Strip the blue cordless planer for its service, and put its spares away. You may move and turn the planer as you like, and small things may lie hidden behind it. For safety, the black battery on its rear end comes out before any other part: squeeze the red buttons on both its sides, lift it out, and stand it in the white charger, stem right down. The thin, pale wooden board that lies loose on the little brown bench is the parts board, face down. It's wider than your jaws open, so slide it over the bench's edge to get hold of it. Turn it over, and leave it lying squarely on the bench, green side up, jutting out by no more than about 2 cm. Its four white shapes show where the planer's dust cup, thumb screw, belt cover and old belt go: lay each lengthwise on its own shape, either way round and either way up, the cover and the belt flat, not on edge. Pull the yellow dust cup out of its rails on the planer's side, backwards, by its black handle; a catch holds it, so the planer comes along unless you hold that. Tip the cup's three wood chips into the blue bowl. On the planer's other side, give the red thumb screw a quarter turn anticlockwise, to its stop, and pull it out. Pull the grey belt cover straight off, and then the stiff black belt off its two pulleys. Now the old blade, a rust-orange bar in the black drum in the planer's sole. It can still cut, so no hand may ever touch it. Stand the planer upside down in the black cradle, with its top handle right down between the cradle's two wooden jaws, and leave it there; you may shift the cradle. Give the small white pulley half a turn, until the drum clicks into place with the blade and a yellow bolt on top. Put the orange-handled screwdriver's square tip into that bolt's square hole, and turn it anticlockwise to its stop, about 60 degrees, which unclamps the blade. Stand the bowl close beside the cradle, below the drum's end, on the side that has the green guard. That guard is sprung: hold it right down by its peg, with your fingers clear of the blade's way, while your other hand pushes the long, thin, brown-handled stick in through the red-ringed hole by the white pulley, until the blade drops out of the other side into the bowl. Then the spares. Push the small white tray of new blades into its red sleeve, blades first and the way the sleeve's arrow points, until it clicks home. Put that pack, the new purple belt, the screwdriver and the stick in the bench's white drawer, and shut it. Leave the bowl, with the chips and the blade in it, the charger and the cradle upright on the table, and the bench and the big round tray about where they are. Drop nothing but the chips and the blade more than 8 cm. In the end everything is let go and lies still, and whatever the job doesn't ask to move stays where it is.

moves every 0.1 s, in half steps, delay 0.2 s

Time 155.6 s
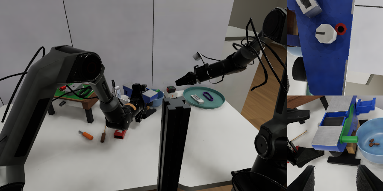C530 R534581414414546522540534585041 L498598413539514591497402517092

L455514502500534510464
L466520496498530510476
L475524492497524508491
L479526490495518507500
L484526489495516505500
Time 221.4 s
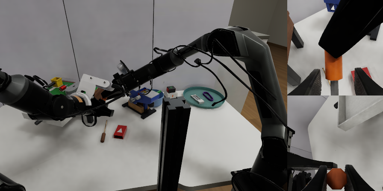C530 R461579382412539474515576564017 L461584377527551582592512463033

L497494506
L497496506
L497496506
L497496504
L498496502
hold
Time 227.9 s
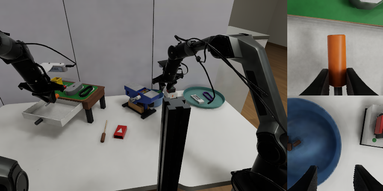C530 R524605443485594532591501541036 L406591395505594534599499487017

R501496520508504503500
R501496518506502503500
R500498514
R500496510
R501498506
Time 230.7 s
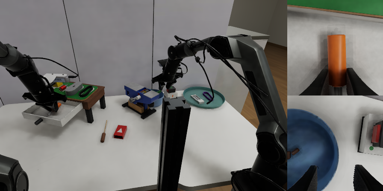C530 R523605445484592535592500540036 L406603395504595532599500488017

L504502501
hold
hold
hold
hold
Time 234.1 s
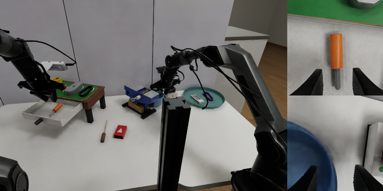C530 R522616450485592535592500540029 L407590394505594533599499488029

R500498500500500500495
R500500500500500500495
R500500500500500500495
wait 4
R500494498 L526500488507498497500
R500488498 L555500477513498494500
R503484496 L578502469517498493500
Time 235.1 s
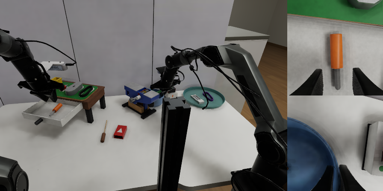C530 R522616450485592535592500540006 L407590394505594533599499488029

R503486496 L564504481514498492500
R504492489 L566506481516498493500
R505498483 L571506478517496493500
R508500479 L584508472522496492500
R502498488 L562506480516498493500
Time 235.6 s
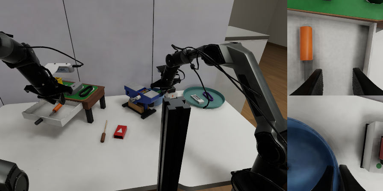C530 R523614449485592535592500540006 L418589388507591541599498489029

R499498496 L560516482517496493500
R496502501 L563524478517496493500
R496506501 L574534470520496491500
R496504501 L554524479516496493500
R496504501 L548532482515494495500
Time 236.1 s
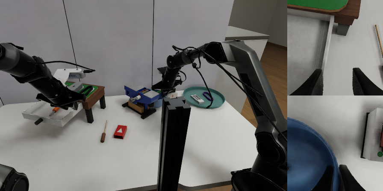C530 R524615447485593535592500539006 L432592383510585552599495489029

R498504500 L548542480516492499500
R498504500 L553552475516490499500
R498504500 L552562470514488502500
L550566470513486504500
L544564471511484506500
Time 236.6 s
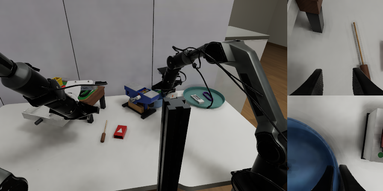C530 R524616447485592535592500539006 L444599378511578561599493491029

L523544482509488506500
L517538485507488505500
L515536482505490505500
L518538481505492505500
L511534482503492505500
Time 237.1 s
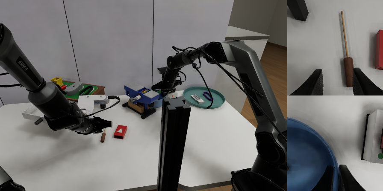C530 R524615447485592535592500539006 L452609374505574567600496498029

L509528483503492505500
L505524485503494505500
L502524486501494504500
L500522488501494506500
L500522488501496506500
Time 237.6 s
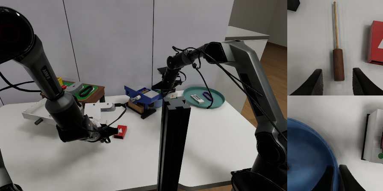C530 R524616447485592535592500539006 L456613371501572570600497501029

L502520488503496507500
L499514492
R498500500500500500525 L497510495
R498500500500500500525 L494506497
R500500500500500500518 L492506497
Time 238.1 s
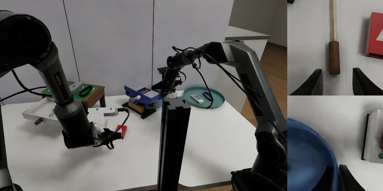C530 R524616447485592535592500539009 L458616370499571570600499503029

L494506497
L494506497
L494504497
L494504497
L496502497
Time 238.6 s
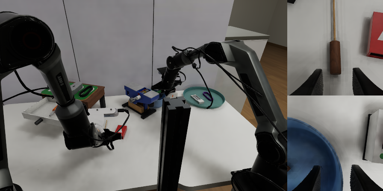C530 R523616447485592535592500540029 L458617370498571571600500504029

L496502497
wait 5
R504474489 L501508508
R510446477 L499514516
R511432473 L501516520
R506426475513496504471 L505516529
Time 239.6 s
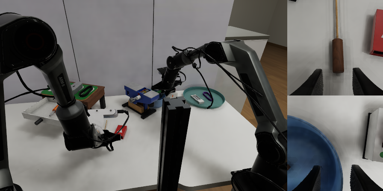C530 R524615446485592535592500540029 L457618369496571570600501504029

R502432476525494506471 L506518536
R494442479537490508484 L503520539
R484442485547486510500 L503520541
R478442486548484514500 L505512531
R476440486548482516500 L506504521
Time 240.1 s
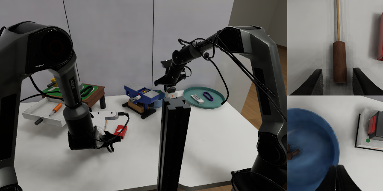C530 R525603441481587546591497542000 L456623373496572569600502504029

R473444481545476520500 L506498513
R469446478543472524500 L504496511
R466456472536466527500 L504494511
R467464470530464527500 L504494511
R471476469522464526500 L503496509
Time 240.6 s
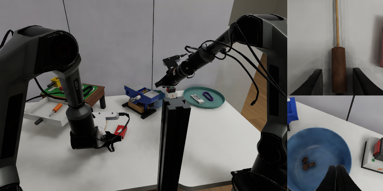C530 R521595437463566565584493554000 L456624375496572570600501504029

R473482469516466523500 L503498505
R476486474513470520500
R479490478509476516500
R483496481508482514500
R487500481504484511500
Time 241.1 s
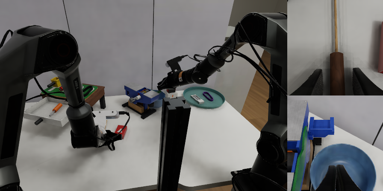C530 R516592431441551562571498570000 L457624377497571570600500504029

R489502484505486509500
R491502484505486509500
R491502484505488509500
R495502491503492505500
R499502496504496503500
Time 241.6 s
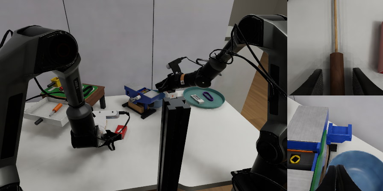C530 R513591427429543556562501578000 L457624377497571570600500504029

hold
hold
hold
hold
hold
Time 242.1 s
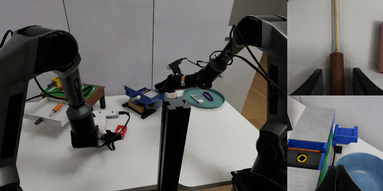C530 R512591426427541554560500580000 L457624377497571570600500504029

hold
hold
hold
hold
L500500500500500498470
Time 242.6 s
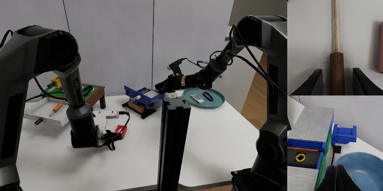C530 R512592426427540555560500580000 L457624377497571570600500504029

L500500500500500498470
L500500500500500500484
L498500500500500500487
L498500500500500500487
L498500500500500500487
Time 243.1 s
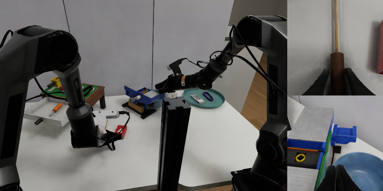C530 R512592426427540555560500580000 L457624377497571571600499504013

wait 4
L498472498
L498442498
L507428507491512503490
L511430516485522505490
L520440526479534506490
L529444533479542504490
L531448534482548501490
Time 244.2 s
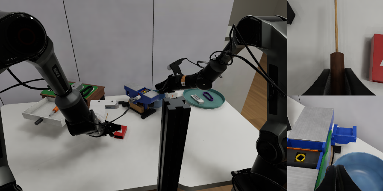C530 R512592426427540555560500580000 L458613379501573568600501497013

L533450534485550495490
L533454532489552492490
L530460527493550491490
L525468519499540492490
L525468521505538485490
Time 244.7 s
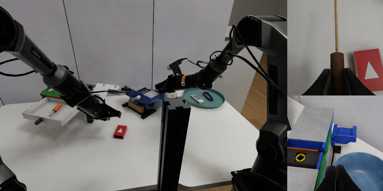C530 R512592426427540555560500580000 L462605387519581556595499468013

L528466525506540479490
L531468530510546477490
L534472526512550476490
L536476525512542478490
L536478525511532482490
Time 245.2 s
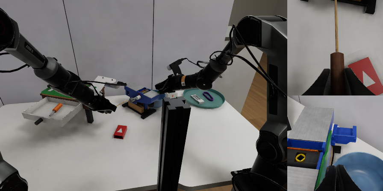C530 R512592426427540555560500580000 L464601392539577550583494444013

L533480520509522485490
L530482515506514489490
L530484513504510490490
L528484515501506492490
L528486515501504492490
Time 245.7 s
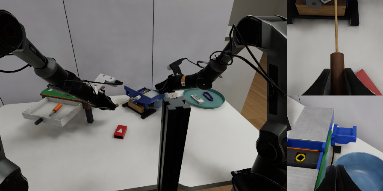C530 R512592426427540555560500580000 L467599396552572546572492431013

L530486513501504492490
L529488507501506494490
L526488502501506494490
L520488499501504494490
L518490499501504494490
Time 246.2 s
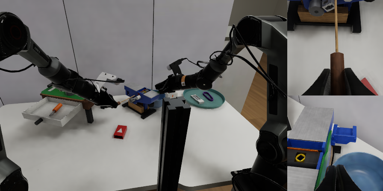C530 R512592426427540555560500580000 L469599399553571546572491431013

L518490499501504496490
L519488497501504496490
L516490499501504496490
L511492498
L506494499
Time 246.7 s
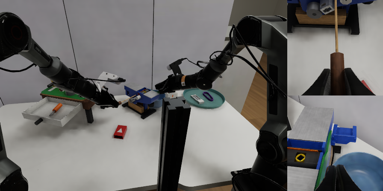C530 R512592426427540555560500580000 L470599399554571546572491431013

L504496501
hold
hold
hold
hold
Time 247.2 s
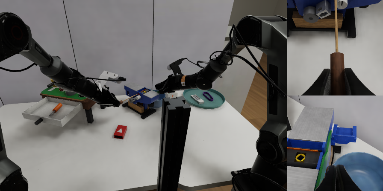C530 R512592426427540555560500580000 L471598399555570545571490430013

R498512500 L502500498
R498524502 L504502499498500502490
R496532501500498498500
R496534501
R496532501
R496526501
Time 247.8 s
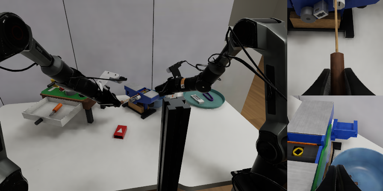C530 R512595426427541554560501580000 L472598399555570544570489430013

R498522502
R498514502
R498512502
R498514502
R498518502
